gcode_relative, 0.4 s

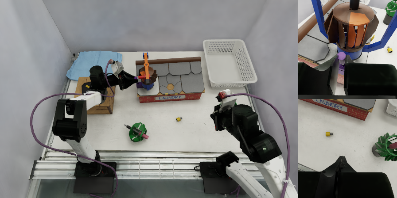R 181 -232 244, 80 31 -51, 36 -93 1, 0. L 414 114 195, 35 -94 -4, -93 -35 4, 13. Camera -157 10 958, 51 3 -86, 1 -100 -4

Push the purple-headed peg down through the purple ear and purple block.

T2 G91 G1 X0.6 Y-2.8 Z-1.4 A2.8 B0.1 C-0.1 S0.0
